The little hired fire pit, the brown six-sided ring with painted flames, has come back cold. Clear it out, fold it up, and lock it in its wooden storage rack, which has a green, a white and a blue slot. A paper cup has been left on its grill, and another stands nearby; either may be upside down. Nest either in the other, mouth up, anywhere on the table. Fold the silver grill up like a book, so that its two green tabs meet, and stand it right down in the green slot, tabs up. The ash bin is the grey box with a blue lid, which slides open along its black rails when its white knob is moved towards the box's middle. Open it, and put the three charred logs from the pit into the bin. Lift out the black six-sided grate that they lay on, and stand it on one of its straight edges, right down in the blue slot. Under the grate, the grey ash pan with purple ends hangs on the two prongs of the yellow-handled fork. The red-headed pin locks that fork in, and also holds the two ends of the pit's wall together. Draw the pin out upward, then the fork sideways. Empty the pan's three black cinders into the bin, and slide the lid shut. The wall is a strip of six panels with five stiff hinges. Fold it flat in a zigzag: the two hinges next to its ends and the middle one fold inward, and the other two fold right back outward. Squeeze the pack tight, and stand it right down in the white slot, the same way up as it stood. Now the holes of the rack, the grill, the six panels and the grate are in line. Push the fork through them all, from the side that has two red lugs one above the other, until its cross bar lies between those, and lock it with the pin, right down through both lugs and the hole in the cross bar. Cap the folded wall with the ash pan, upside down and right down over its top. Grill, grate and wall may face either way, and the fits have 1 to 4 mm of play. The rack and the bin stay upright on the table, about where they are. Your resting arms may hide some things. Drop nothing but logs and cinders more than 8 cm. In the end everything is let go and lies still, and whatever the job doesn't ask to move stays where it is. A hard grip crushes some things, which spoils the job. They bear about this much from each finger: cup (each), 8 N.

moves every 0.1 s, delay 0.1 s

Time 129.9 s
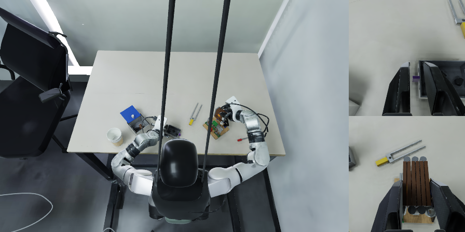C559 R565714384452566558579503561028e585686314 L495739381533557575591501459014e445717318

R504503501 L505502496
R502503501 L505502496
R503503500 L504501497
R503504500 L503500498
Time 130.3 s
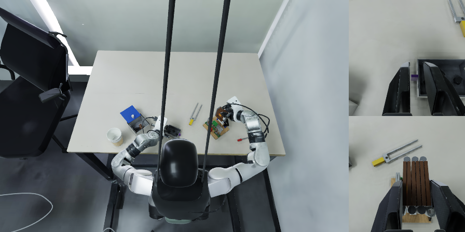C559 R566714384453565559580502560028e585686314 L496739380534557575591501458014e445717318

R502503500 L502500499
R502502500
R501502499
hold
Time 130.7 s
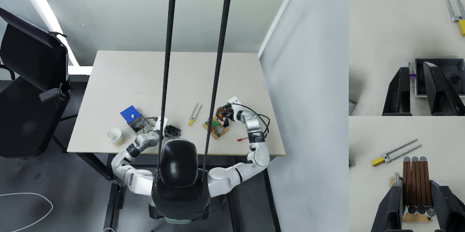C559 R566714384453566559580503560028e585686314 L496739380534557575591501458014e446717318

hold
hold
hold
R500506500500501499490
R501513501
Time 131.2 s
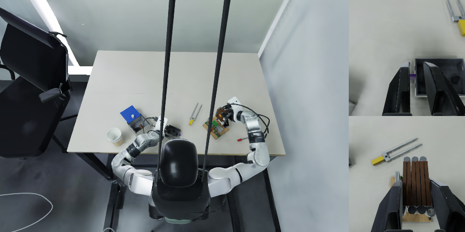C559 R566715384454566559580503560028e585687314 L496739380534557575591501458014e446717318

R500517501500501498490
R498517502
R499517501
R499518501501500499490
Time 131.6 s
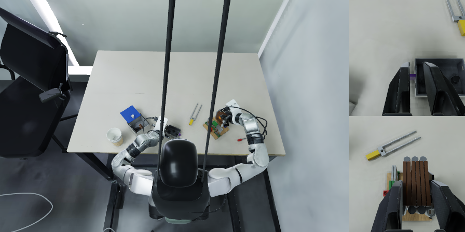C559 R567721384456568559581501559028e585689313 L496739380534557575591501458014e446717318

R500516502
R499515502501500498490
R499509501
R501505500
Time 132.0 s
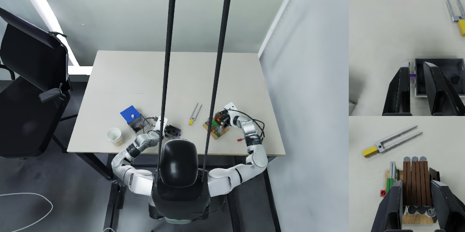C559 R566727384456568559581500559028e585692313 L496739380534557575591501458014e446717318

hold
hold
hold
R500503500500500502490
R500505500500500503490
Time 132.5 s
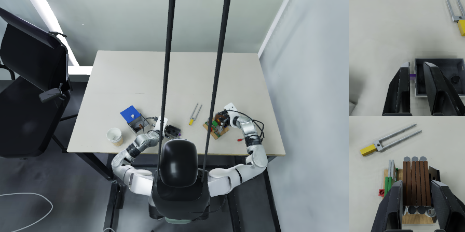C559 R566727384457568560581500559028e585692313 L496739380534557575591501458014e446717318

R501507500501500503490
R500507500
R499511501
R500516501
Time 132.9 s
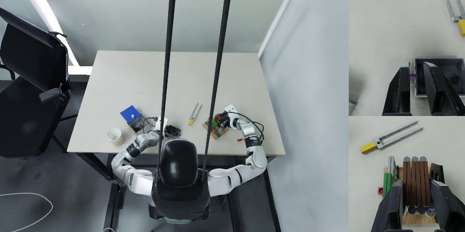C559 R567731384455567560581502559028e585694312 L496739380534557575591501458014e446717318

R500516501
R501514501
R500512501
R501511501
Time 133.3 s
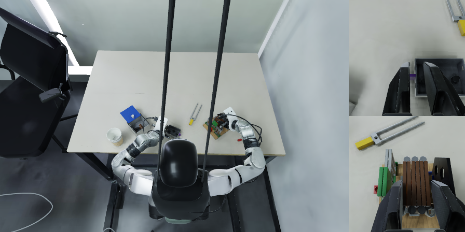C559 R566736384455566560581502559028e585697312 L496739380534557575591501458014e446717318

R501507500
R501503500
R501503499
R500502499
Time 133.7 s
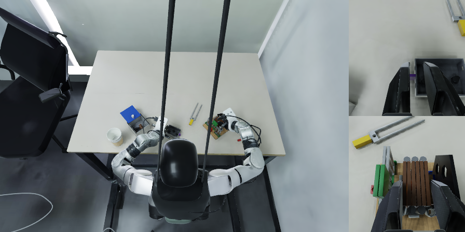C559 R566737384455565561581501559028e584698313 L496739380534557575591501458014e446717318

R500502499
R500502499
R500502499
R500502499
R500502499
R500502499
R500502499
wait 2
R501502499499500500514 L503508505500501500500
R501502500499500500506 L506516510
R500501500 L505521513500501500500
L502521512
